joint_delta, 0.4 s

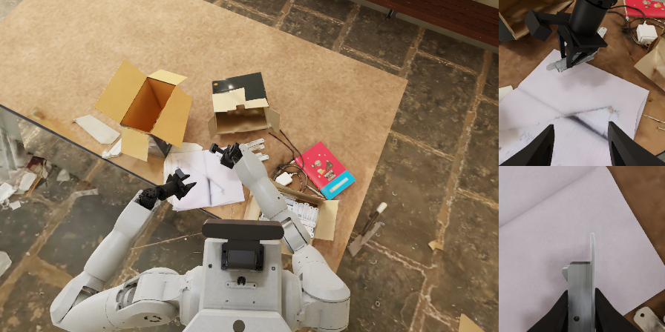R joints -25 -1 36 74 43 -49 65, 604 122 65, 17 36 -92, 94 -33 5, 20. L joints -24 54 0 -121 35 26 26, 445 251 206, 56 -63 -53, -74 -67 2, 45. Camera 50 -6 1447, 36 0 -93, 5 -100 1

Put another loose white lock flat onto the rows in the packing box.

R452457514560526556649480 L500500500500500500500501
